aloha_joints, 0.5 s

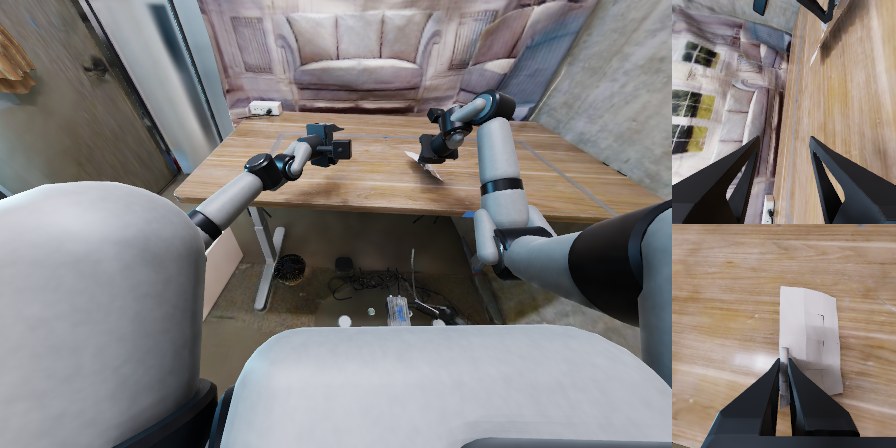R joints -33 13 7 -97 42 90 14, 653 -229 65, 60 12 -79, 9 -99 -8, 8. L joints -28 36 -26 -108 -28 -7 -20, 647 24 128, 70 -70 -12, -26 -9 -96, 54. Torso joints 539. Base. Camera 62 55 387, 70 -3 -71, -2 -100 2
[-0.483, 0.628, -0.459, -1.879, -0.497, -0.126, -0.355, 0.60, -0.576, 0.229, 0.129, -1.697, 0.726, 1.562, 0.247, 0.09, 0.539, 0.000, 0.000, 0.000]

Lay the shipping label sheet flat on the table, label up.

[-0.526, 0.600, -0.470, -1.797, -0.566, -0.277, -0.343, 0.60, -0.716, 0.469, -0.097, -1.713, 0.839, 1.506, -0.096, 0.00, 0.539, 0.000, 0.000, 0.000]
